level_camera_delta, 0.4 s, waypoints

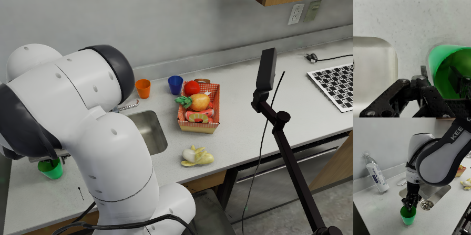R -453 812 522, -13 99 -5, -92 -14 -36, 35. Camera 881, 0 73 68, 100 0 0

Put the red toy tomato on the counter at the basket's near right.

R554399526503502502517
